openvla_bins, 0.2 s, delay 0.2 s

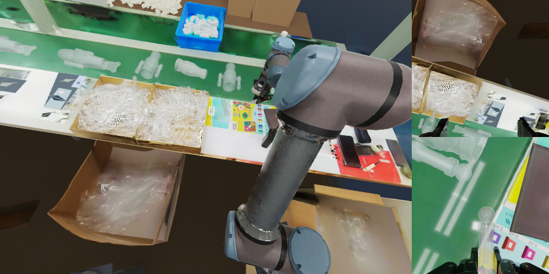R 260 -187 976, -10 50 86, 32 83 -45, 22. L -452 -45 355, -17 2 98, -98 14 -17, 88. Camera 757, 9 -50 -86

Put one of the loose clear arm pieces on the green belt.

128 128 128 128 128 128 0 128 128 128 128 128 128 255
